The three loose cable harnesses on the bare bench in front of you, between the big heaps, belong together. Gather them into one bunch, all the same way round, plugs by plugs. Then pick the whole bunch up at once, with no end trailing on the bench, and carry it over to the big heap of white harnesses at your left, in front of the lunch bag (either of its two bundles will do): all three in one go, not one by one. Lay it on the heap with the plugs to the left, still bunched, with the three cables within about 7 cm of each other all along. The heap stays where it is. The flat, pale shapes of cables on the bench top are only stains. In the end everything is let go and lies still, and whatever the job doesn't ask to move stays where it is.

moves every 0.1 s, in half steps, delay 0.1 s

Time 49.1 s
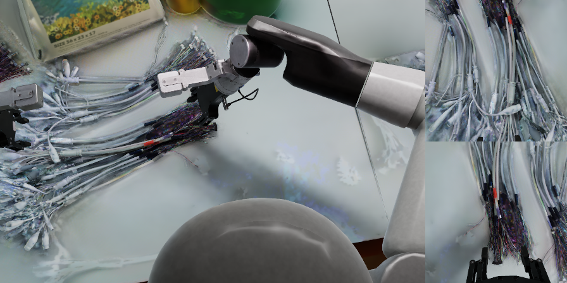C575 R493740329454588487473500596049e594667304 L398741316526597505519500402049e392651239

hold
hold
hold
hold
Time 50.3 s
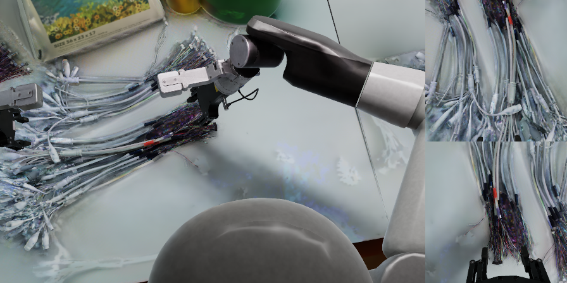C575 R493740329454588487473500596049e594667304 L398740316526597505519500402049e392651239

done
